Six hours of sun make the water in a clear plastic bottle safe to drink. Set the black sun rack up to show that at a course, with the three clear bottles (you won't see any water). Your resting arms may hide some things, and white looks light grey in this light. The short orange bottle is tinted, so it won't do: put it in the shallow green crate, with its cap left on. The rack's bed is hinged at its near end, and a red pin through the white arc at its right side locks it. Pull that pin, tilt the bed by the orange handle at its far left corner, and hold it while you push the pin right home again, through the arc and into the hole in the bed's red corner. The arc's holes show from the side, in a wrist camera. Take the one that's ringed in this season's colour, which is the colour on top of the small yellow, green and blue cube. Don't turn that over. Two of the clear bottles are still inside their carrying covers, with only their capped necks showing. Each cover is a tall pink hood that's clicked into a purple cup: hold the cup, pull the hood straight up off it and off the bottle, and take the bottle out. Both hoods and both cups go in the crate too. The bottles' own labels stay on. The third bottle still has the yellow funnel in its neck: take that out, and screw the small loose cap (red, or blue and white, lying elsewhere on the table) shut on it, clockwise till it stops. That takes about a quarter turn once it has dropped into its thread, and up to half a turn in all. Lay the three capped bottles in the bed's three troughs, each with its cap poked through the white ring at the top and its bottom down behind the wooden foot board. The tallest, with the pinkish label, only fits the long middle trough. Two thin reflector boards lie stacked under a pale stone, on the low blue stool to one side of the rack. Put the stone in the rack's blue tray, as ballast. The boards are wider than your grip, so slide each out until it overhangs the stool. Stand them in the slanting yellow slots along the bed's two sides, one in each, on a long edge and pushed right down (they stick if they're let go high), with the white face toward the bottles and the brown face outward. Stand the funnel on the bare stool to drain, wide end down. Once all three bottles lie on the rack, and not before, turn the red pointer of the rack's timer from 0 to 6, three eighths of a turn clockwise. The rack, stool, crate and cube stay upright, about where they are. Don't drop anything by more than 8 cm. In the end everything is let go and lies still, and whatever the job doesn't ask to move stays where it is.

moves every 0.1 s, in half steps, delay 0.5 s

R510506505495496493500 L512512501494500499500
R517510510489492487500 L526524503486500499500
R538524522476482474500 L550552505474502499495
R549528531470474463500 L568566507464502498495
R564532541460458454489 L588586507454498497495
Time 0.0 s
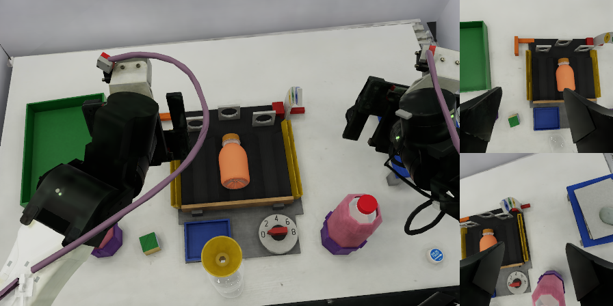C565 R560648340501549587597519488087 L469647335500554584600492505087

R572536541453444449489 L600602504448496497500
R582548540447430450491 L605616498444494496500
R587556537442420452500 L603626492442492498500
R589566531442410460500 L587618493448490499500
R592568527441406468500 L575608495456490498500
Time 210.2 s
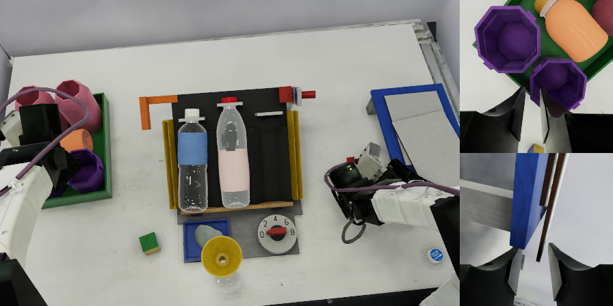C565 R607707328585526546520404518037 L410699336455582535559498581021

R498502504
R498502504
R498502502
hold
hold
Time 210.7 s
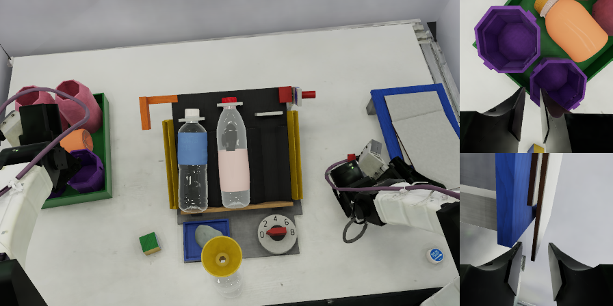C565 R607706329584526547522403514037 L410699336455582535559498581021

hold
hold
hold
hold
hold
hold
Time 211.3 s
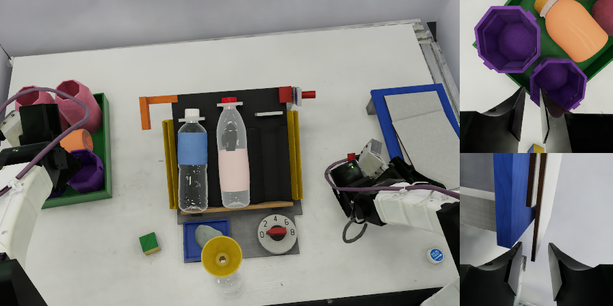C565 R607706329584526547523403513037 L410699336455582535559498581021

hold
hold
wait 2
R500504500496500500462
R500504500498500500462
R500502500498500500476
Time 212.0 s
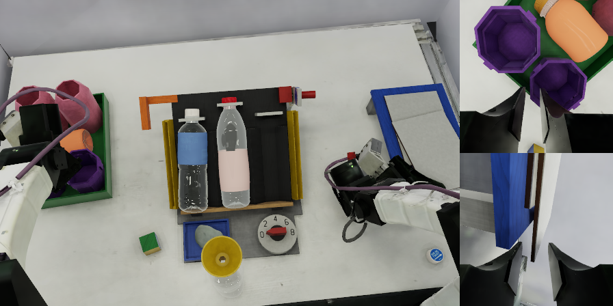C565 R607706329584526547523403512037 L410699336455582535559498581021

R500514498495498506492
R498516498493498505492
R498516498493498505492
R500514498493498505492
R500514498495498506492
R498514498495498506492
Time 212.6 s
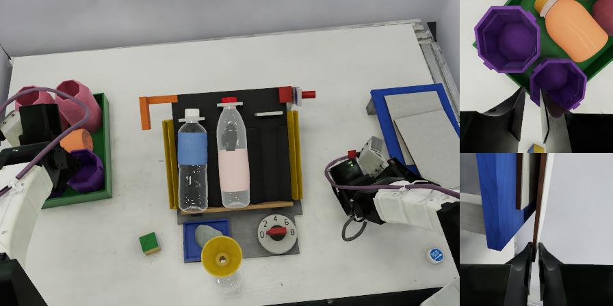C565 R607704330585523547520403511008 L410699336455582535559498581021

R498514498495498506492
R498514498495498506492
R498514498495498506492
R498514498495498506492
R498514498495498506492
R498494500497498506492 L504496496502510502500
R498472502497498506492 L511494495506520503500
R498444502497498506492 L521480494516536504500
R498416500497498506492 L533466489524548502500
R492390501499498506492 L547448493534564503500
R488376501501496506494 L554436499542574506500
R470374495506494525495 L560436500547586513516
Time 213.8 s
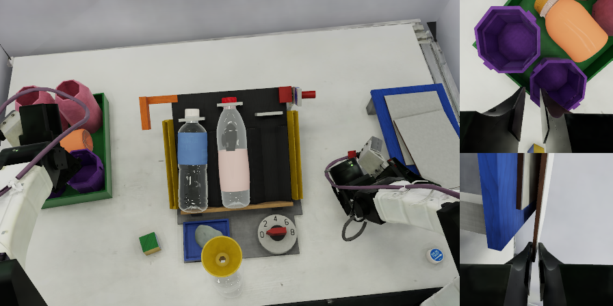C565 R607704330585524547520403512008 L410699337455582536560498580021

R453372489508492543495 L565438496548592519516
R430378481510492563496 L569440495552596525512
R418382474511494575496 L573436495553600529500
R409396461506496581496 L577436494555600538500
R402406452502498585496 L579438490556598542500
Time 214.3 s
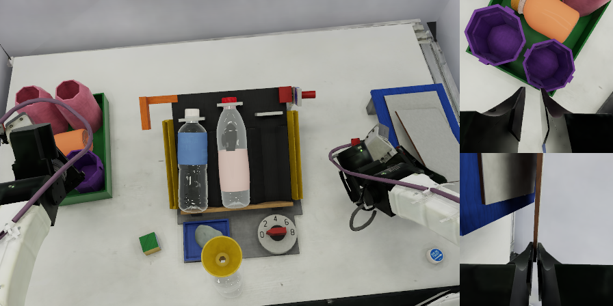C565 R605694331580536548533407515005 L416693333467574558580489559023

R392410449497498588496 L584442484560596548500
R387412449495500590496 L585444478561594550500
R378412450491500592496 L585444476563590554500
R370412453489498593496 L585444472565586559500
R357412460485498595496 L589446471568582561500
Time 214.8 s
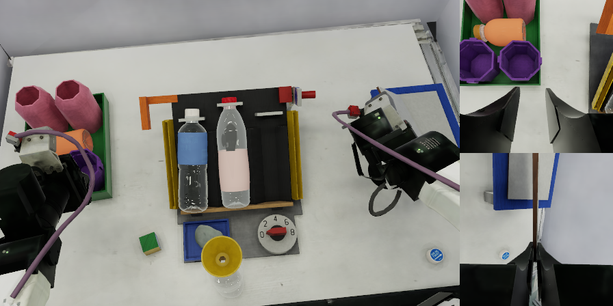C565 R585676330544572553577439519005 L427682328499548588600494504037

R348416469481498595496 L590450467570580563500
R341426478469498589496 L588454466572574563500
R337430484463498589496 L588456466572570561500
R334436490455500586496 L585464476565560555500
R332436493450500583496 L582470484558552548500
